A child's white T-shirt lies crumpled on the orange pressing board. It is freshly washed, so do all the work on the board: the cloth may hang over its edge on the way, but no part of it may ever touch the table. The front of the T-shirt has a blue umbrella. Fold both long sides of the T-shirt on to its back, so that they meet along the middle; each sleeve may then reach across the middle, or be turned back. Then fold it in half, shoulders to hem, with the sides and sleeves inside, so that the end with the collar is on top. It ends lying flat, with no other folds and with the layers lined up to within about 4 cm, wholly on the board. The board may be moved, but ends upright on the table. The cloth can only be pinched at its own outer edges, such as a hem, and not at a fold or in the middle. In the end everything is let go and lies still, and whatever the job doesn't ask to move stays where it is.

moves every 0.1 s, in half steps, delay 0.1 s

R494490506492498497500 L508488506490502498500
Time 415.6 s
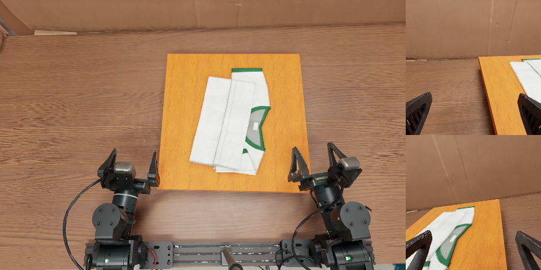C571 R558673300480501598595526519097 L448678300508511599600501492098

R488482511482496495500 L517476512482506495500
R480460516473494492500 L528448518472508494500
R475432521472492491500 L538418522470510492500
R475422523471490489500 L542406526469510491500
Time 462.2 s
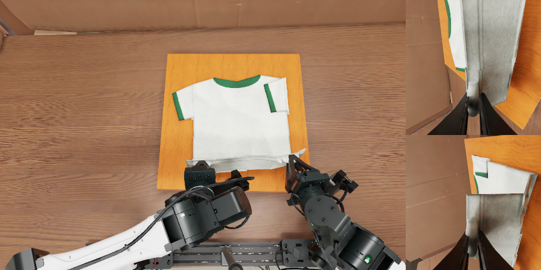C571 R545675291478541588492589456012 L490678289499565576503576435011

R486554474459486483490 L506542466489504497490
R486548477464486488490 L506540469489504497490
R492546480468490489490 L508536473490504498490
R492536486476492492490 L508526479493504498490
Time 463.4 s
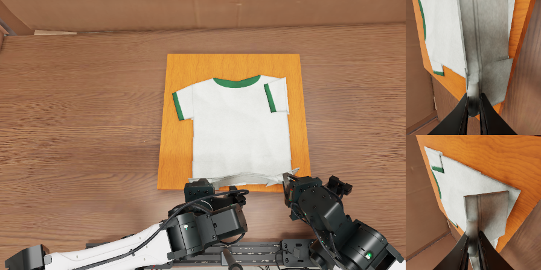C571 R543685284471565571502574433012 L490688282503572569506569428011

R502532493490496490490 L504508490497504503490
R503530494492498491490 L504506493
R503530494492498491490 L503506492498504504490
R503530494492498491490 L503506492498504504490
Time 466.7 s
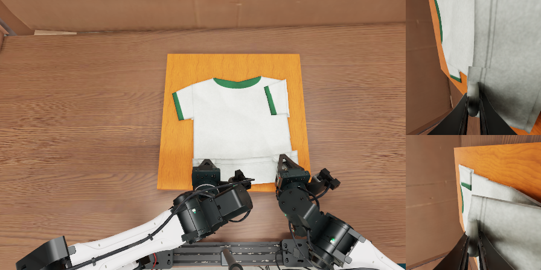C571 R543688297490539591502592461012 L493688295498560580500580440011

R501490501504504499490 L490492512506496503490
R500492503 L490492512507496502490
R500492503 L490492512507494502490
R499492501 L490494510504496502490
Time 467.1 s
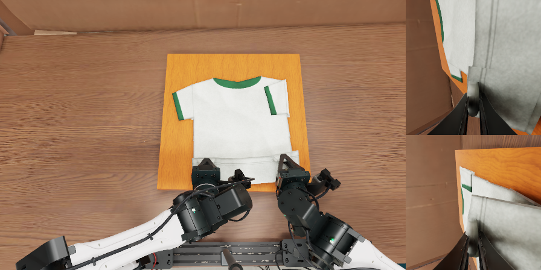C571 R544688298491539592502592461012 L492688296497559581499581441011

R499492501 L493496507
R499492501 L497498503
R500494503
R499494501
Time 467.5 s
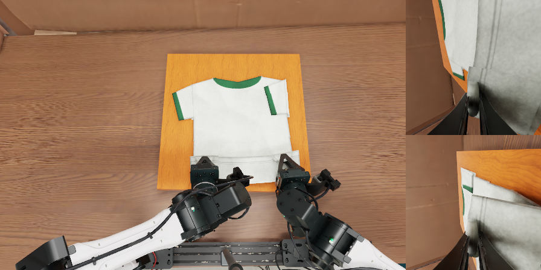C571 R544687298492538592503593462012 L491688297495558581499581442011

R499496501
R499496501
R499496501
R499496501
R499496501
R497496500
R497496500
R499496501
R497496491497494503490 L500498486496502498490
R496498482491488505490 L501498475492502497490
R497498467484480510490 L501498455486502494490
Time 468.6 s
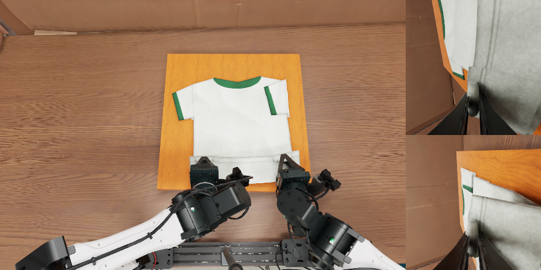C571 R544687296491539591504592461012 L489688296494559581497581441011

R491498459480476514490 L511496442480504488490
R488496462480476516490 L518490447481502483490
R487496466481478518490 L525484454484500480490
R488498478488484514523 L525486471489498480490
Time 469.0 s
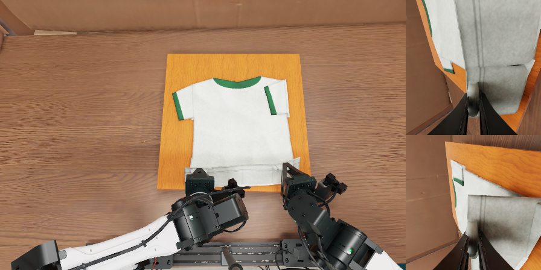C571 R544688291481547586504588452012 L488689288494565575494575434011

R488498487493490510523 L522488482493498484490
R490500493496494504517 L519488491496498487490
R496500496 L519488491497500489490
R499502496 L519486493497500489490
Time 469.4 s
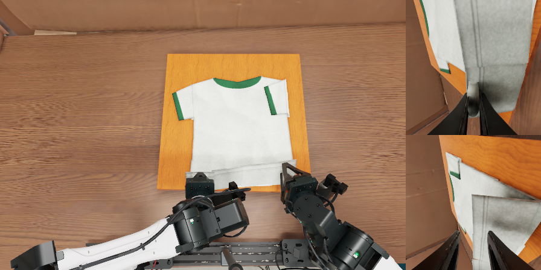C571 R543687289476549584503587450033 L488689286495567574498574433011

R499502496 L519486493497502491490
L514488495499500493490
L509494497
L504498499
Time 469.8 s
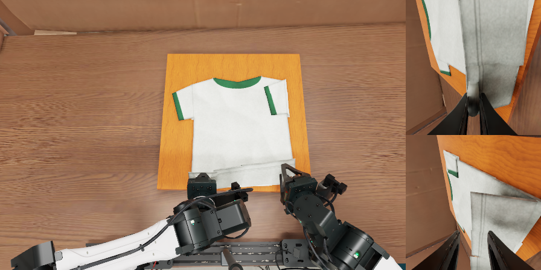C571 R543687289474550583503586449033 L490688285498568573500573432011

hold
R503482500497502500500
R500464500
R500440511492504497500
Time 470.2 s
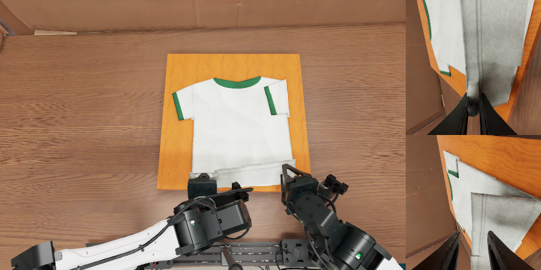C571 R543684289474550583503586449033 L491687285499568573501573432011

R501434521483508491500
R499448523483508491500
R499454534479506490500
R503458544473508487500
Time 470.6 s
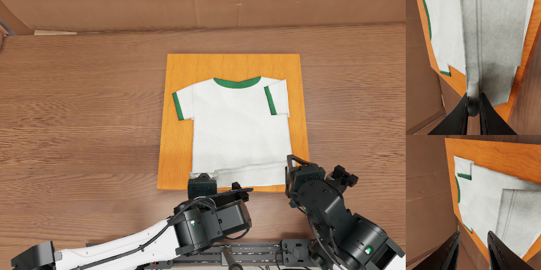C571 R544674292481557580503582442033 L491687285499568573501573432011

R499458548473506487500
R493476554478492480500
R494492558479482473500
R494512555482468464500
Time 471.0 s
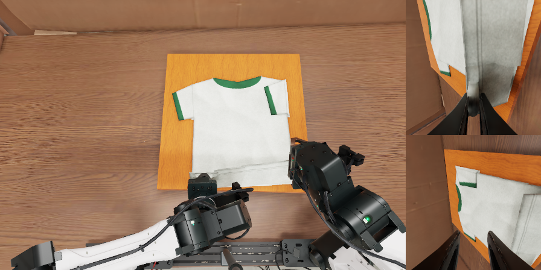C571 R545666302490570571506572431033 L491687285499568573501573432011

R490526548488460462500
R490534542492452460500
R489528544497450462500
R489526546497450462500
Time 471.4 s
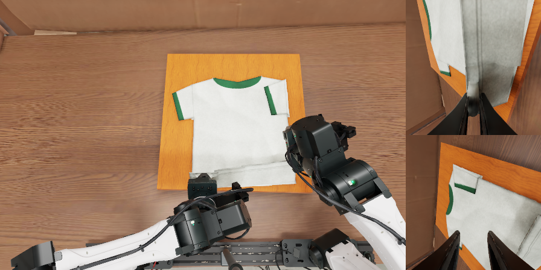C571 R545670310492576564531563429033 L491687285499568573501573432011

R489528546497450462500
R490528548497448462500
R490530548497448462500
R490530548498448463500
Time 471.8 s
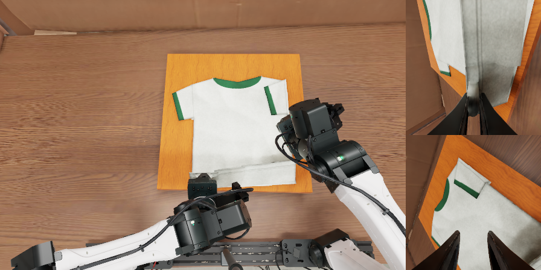C571 R544674316491579560553555436033 L491687285499568573501573432011

R490530548498448463500
R492530549498446466500
R492530549498446466500
R492532549498446466500
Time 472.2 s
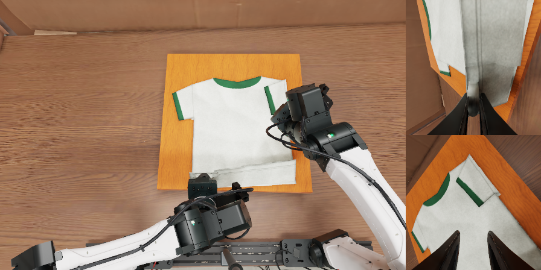C571 R543679325490582556577542452033 L491687285498568573501573432011

R489532549499446467500
R490532551499446470500
R492532549499444470500
R490532551499444470500
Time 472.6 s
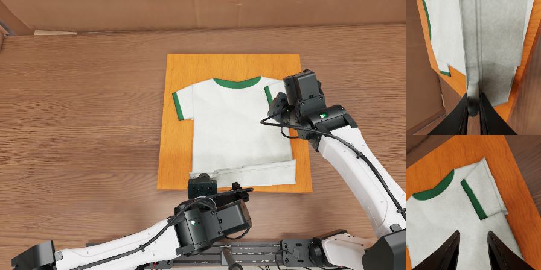C571 R543683331489584552590531469033 L491687285498568573501573432011

R490532548499446473500
R492526535500458480500
R492524530500462483500
R491520528502466484500
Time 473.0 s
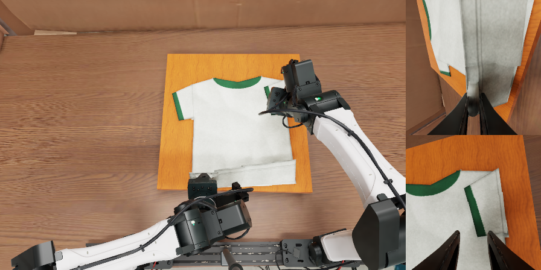C571 R542687338488586549598519492033 L491687285498568573501573432011

R492522530500468486500
R494524525499472487500
R494520520500478492500
R493518515500480492500
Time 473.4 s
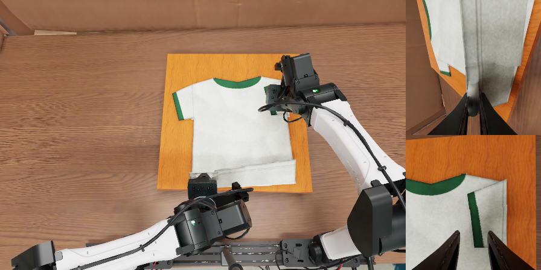C571 R542688342487587548599514503033 L491687285498568573501573432011

R494518517499482493500
R494520520499480493500
R495522518499482493500
R496520510497486494500
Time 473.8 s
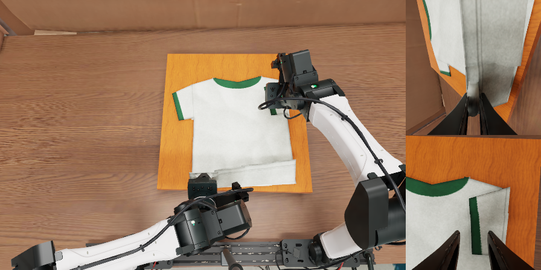C571 R542689344486587547599510510033 L491687285498568573501573432011

R496516507499490496500
R496514504499492499500
R497516503
R497516503
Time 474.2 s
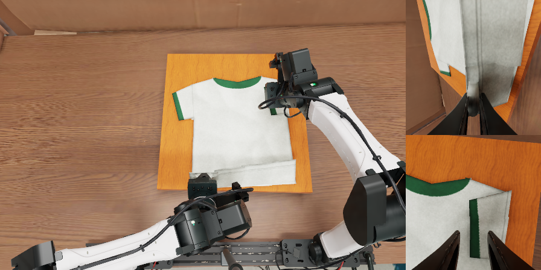C571 R541689345486587547599508514033 L491687285498568573501573432011

R497516503
R497514503
R497508503
hold
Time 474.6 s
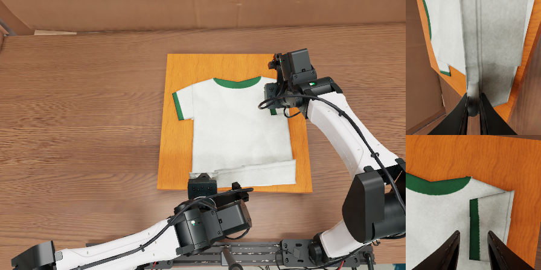C571 R541691345485588546598509516033 L491687285498568573501573432011

hold
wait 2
R497512506
R495522513
R495532515
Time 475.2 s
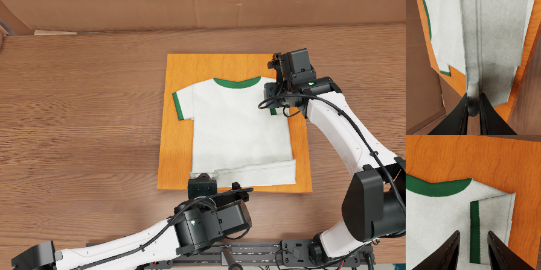C571 R541692347485587546598509516033 L491687285498568573501573432011

R494532514
R495526513
R497518508
R496514507
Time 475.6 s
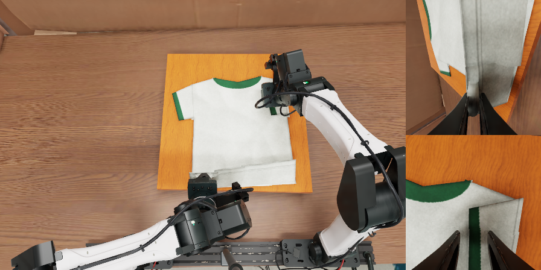C571 R540698349485588545598509516033 L491687285498568573501573432011

R496512507
R497514506
R497516506
R497516503
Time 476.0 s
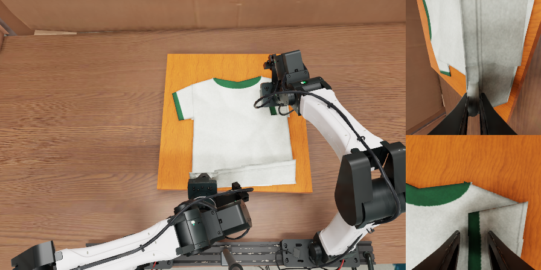C571 R540699350485587546598509516033 L491687285498568573501573432011

R497512500
R499510496
R499510496
R500510494
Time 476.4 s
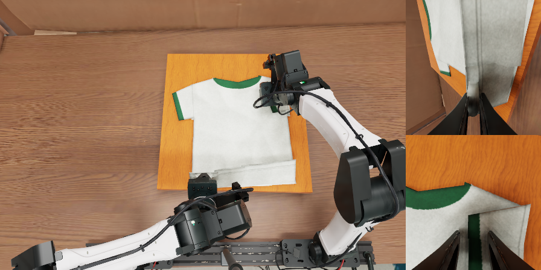C571 R540700351484587547598509516033 L491687285498568573501573432011

R500510494497502500467
R500510494497502500467
R500508494497502500489
R500508494496502498489
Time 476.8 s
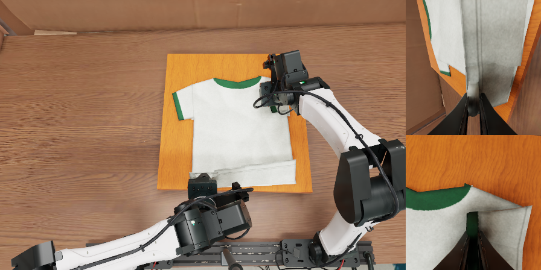C571 R540700351484587547598509516012 L491687285498568573501573432011

R500508494496502498489
R500508494
R499506496
R499506496
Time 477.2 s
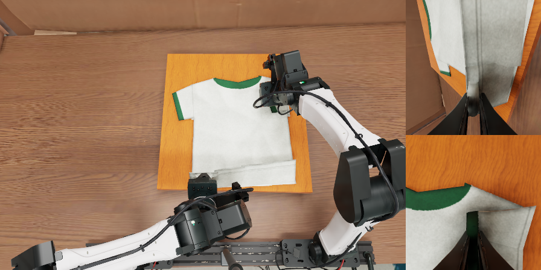C571 R540700351484587546598509516012 L491687285498568573501573432011

R497504494
R499502496
hold
hold
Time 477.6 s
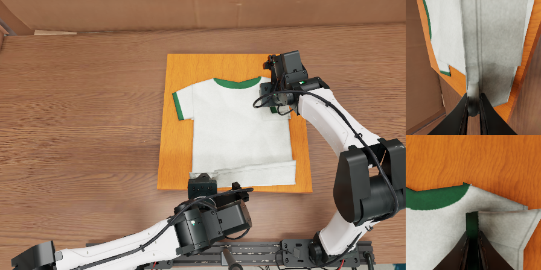C571 R540701351485588546598509515012 L491687285498568573501573432011

hold
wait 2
R503496511 L500500500501502499490
R501492521 L499502501504504499490
R502486537 L499504501510506496490
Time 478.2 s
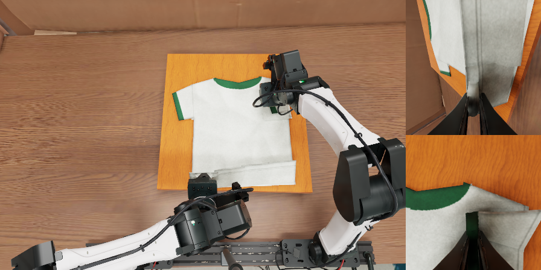C571 R539701352485588544598509515012 L491687285499568574501574432011

R503480547 L496508501513508496490
R508480558506498500490 L489512500516508499490
R514478561507498502490 L489514500516508499490
R517478547507498502490 L487512498513504502490
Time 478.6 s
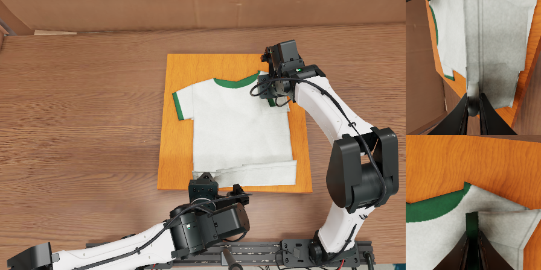C571 R539701357486589543599509515012 L493688286505563578502578437011

R515480541507498502490 L486512500511504503490
R512478538508496500490 L490512501510502502490
R510480540508496500490 L489512500510504502490
R513480534507496502490 L489512500507502502490
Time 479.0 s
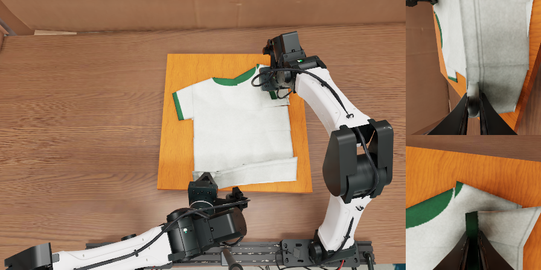C571 R541701363486589543599508514012 L493688286507557582501582443011

R511478529507496502490 L487510498
R511478529508496503490 L490510498504502502490
R508478528508496503490 L490512498506502500490
R509478530508496503490 L490514498506502500490
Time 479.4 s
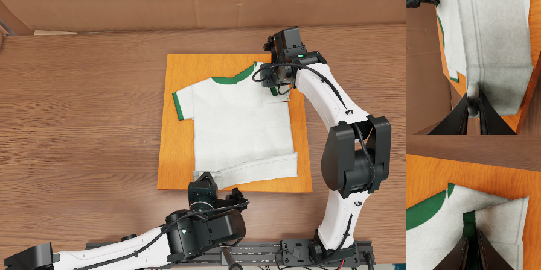C571 R542701365487589543599508514012 L493689286508555583501583445011

R509478530507496502490 L490510498
R508478523507496502490 L493508498
R507478519508496503490 L494506500
R507478516508498503490 L496506498
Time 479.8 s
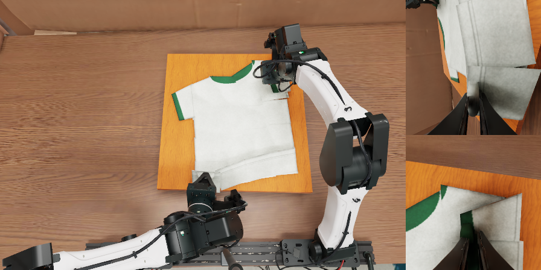C571 R542701367487589543599508514012 L492690286508554584500584446011

R507478516508498503490 L496506498
R505478514508498503490 L496504498
R505480514508498503490
R505480514508498503490
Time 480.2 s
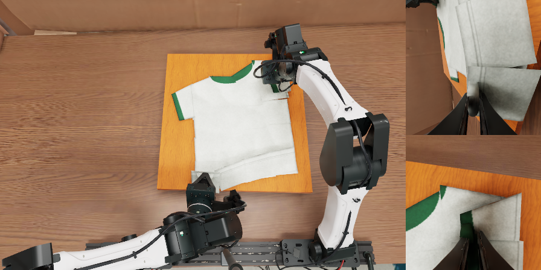C571 R543701368486589543599508514012 L491690286508553584500584446011

R503480511507498502490
R500482508
R498484507
R498488504
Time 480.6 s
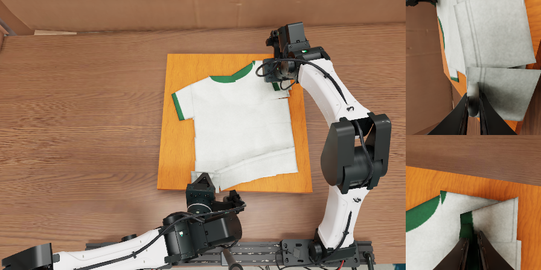C571 R543699369485588545598509515012 L491690286508553584500584446011

R499492501
R499492501
R500494500
R500494500
R499494499
R499496499
R499496499
R499496499
R499496499
R499496499
R500496500
R500496500
hold
R500496500
hold
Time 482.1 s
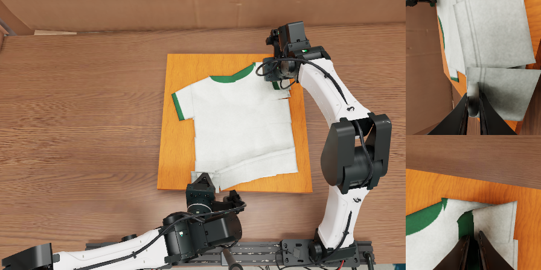C571 R543699369485588545598509515012 L491690286508553584500584446011

hold
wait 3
R489502486 L500502511493498501490
R477502473 L499502523484494504490
R467506460 L503506535472492508490
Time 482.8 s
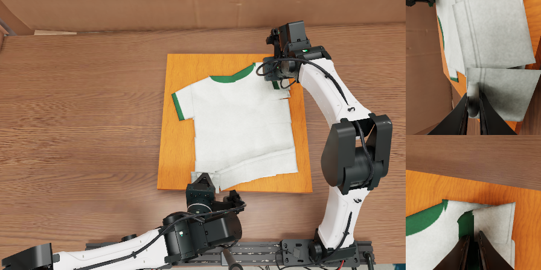C571 R543697369485587547598509515012 L491691287508555583500584445011

R460516452 L510508546462490509490
R475512463491500508490 L515510539460494505490
R498504477488502517490 L516512529463498502490
R517490486488502531490 L515508516475502499523
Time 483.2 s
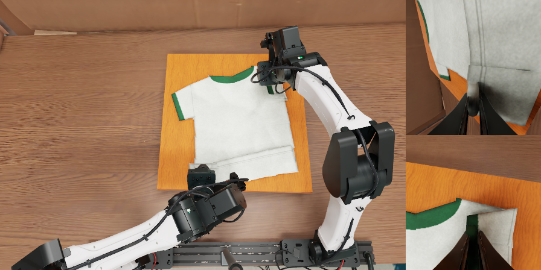C571 R538695365482586547598511517012 L490693293498570571501571430011

R530476491486502544490 L515502510484502498523
R534468498487500551490 L511498506492502500516
R527462502490498554490 L510494507
R523468503493496556490 L507492510
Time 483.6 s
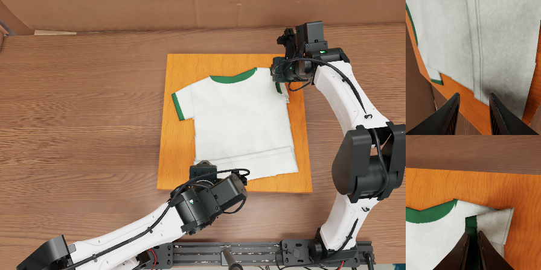C571 R546691365466583543594532512012 L491695293499574567501567426033

R524480502490494559490 L507490510
R531496501487494559490 L501472510496500498500
R534510504487492559490 L497456508492500500500
R530536502484492556490 L492436518486500500500
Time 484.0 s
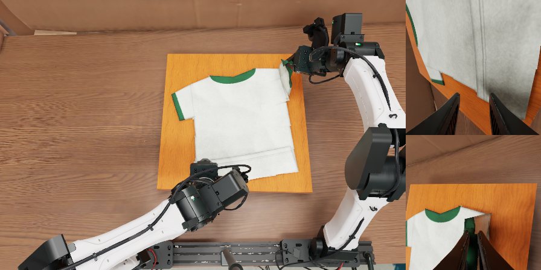C571 R555683367446572544582556510012 L491691294497577564500564423033

R527550499485490551490 L491422528482500498500
R518546499488490542490 L492430530482500498500
R511540500492490532490 L489446538477500497500
R508538500494492525490 L480460546472500496500
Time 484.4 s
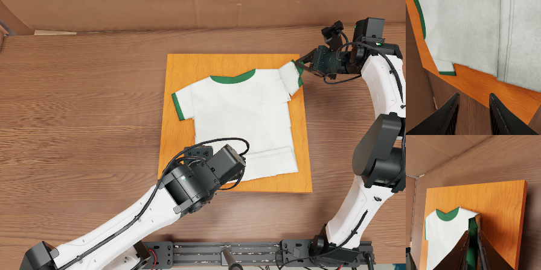C571 R561687367434563541571570508012 L488680299495582557503558418033

R508540500494492520490 L475462555469500496500
R506540500493494515490 L491474534479504495500
R503538500494496511523 L498492532485494490500
R499536499494496508523 L495504532489480486500
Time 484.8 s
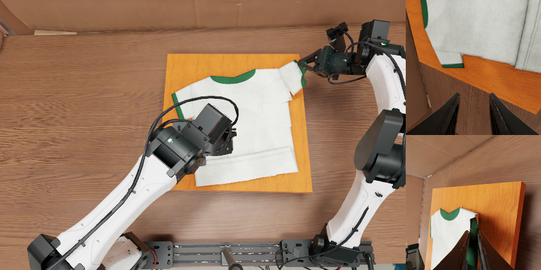C571 R563687368429558540566575509017 L483673307494589546508546412033

R497536497494496508516 L489512541492464483500
R497536497493496507500 L492518535498456480500
R497536497493498507500 L495520532502452479500
R499532499493498507500 L495518535503448477500
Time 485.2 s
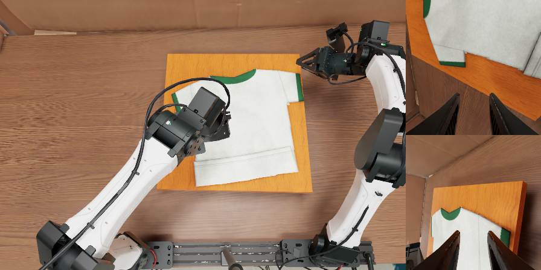C571 R562689368427557539565576509033 L481676314492590542527543414033

R520504500496498504500 L492520535505446479500
R540478504 L492520538506444478500
R549446508503500489500 L492518538508444479500
R548428512506500478500 L491520539508442479500
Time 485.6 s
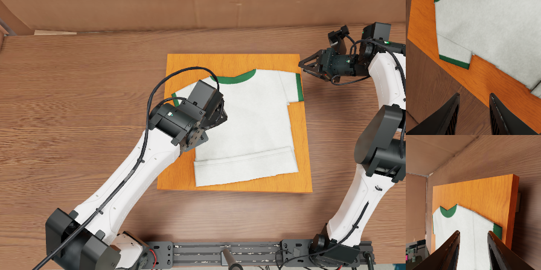C571 R567688367426557536563578504033 L480679319490590542551541424033

R522456509505498465500 L491518539509442478500
R506496506503500453500 L488518542510442479500
R494532494496504449500 L485516542512442480500
R483534488496504443500 L485516542512442480500
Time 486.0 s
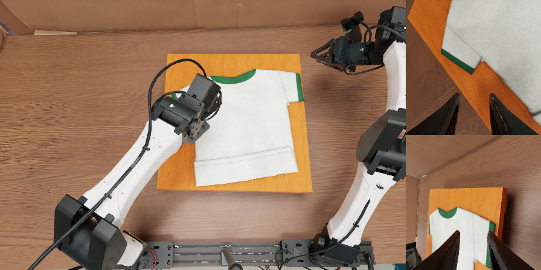C571 R571683369435566538573569507033 L479683323488590541570537439033

R479520484499508443500 L485516542510442482500
R483504485503512442500 L485516542512442480500
R490500484504516444500 L486516544513442482500
R495504483504520444500 L483518541513442482500
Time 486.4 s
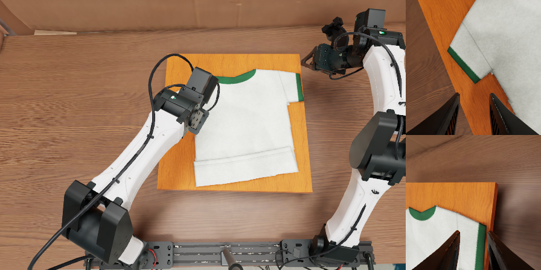C571 R566690368456581538589545507033 L477686330485590541588531464033

R496510482506522445500 L483518543513440482500
R498512480508524445500 L482516542515440483500
R502504482510524452500 L481516543515440483500
R506498483510522458500 L483516541515444483500
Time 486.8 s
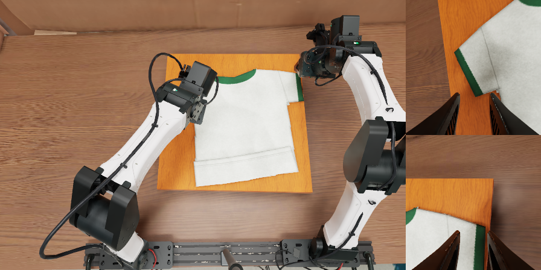C571 R563695367478588543597522504033 L476690335482589541596524490033

R512488489509520469500 L484510532513456488500
R513480490508516479500 L485510528512462489500
R512476492506512486500 L487506527512466492500
R507472493504510490500 L488508528512468492500
